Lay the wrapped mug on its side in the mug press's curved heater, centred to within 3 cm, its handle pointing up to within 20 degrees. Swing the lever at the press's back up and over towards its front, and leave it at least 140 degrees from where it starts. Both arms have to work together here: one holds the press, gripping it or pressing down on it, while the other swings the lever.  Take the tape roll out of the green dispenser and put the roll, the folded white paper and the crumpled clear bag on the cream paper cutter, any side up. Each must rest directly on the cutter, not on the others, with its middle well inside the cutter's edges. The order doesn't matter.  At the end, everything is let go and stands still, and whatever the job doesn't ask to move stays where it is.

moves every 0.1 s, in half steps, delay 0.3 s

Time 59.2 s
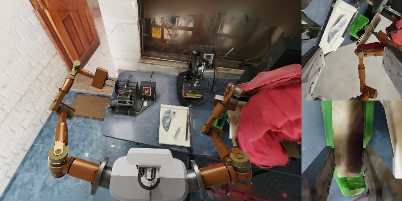C556 R644766408520598491586478454018e603757363 L429741453591540488541420544042e353716379

R487498500504500499500
R489498501
R491498502502498499500
R491498502504498499500
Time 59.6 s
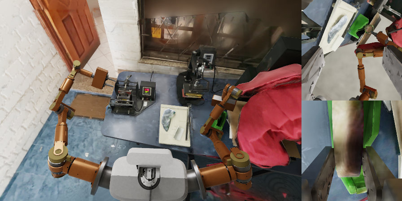C556 R641766408521598495586479454018e601758362 L429741453591540488541420544042e353716379

R492498500
R492498500502500499500
R491498502
R491500502502498499500
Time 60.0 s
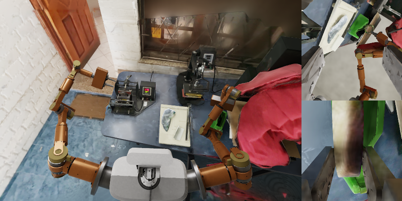C556 R639766408522598497586479454018e600759361 L429741453591540488541420544042e353716379

R494500500
R496500499
R496498501502500499500
R494498500
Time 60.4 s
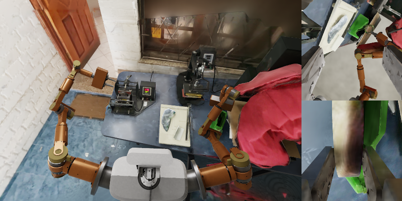C556 R637766408523597499586479454018e598759360 L429741453591540488541420544042e353716379

R494500500
R496500501
R496498501502500499500e507506496
R494498500e506506495
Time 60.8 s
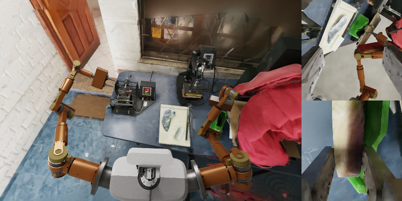C556 R636765408523597500586479454018e598760360 L429741453591540488541420544042e353716379

R494500498
R496500501502498501500
R496500501
hold
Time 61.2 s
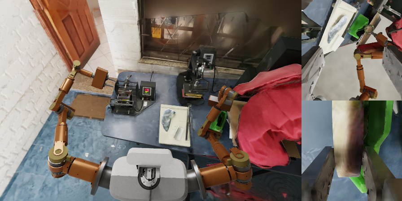C556 R635765408524597501586479454018e598760359 L429741453591540488541420544042e353716379

hold
hold
hold
hold
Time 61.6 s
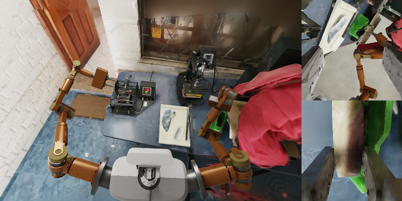C556 R635765408524597502586479454018e594760359 L429741453591540488541420544042e353716379

R426514526496482507500e463496499
R254542563488442528500e383482493
R297532546491454524500e404484495
R255524518486446527500e392476485
R244520504484444527500e392472483
R343506494492466514500e433482487
R471498500499494502500
